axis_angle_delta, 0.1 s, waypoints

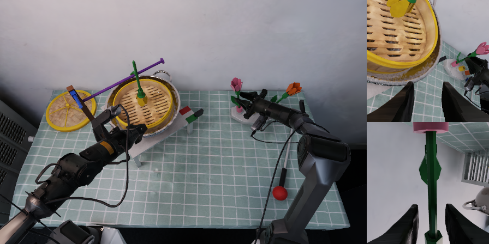R 508 -238 131, 62 74 -27, -78 61 -14, 25. L 288 121 273, 72 -44 -53, 5 -73 68, 27. Camera -17 -15 849, 50 1 -87, 1 -100 0

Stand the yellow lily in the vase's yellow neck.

right position: -3.0 -2.6 1.0; rotation: -0.76 -0.01 -0.65 0.3; gripper: 2.6
left position: 2.6 0.0 2.3; rotation: 0.90 -0.37 -0.24 12.3; gripper: 2.7
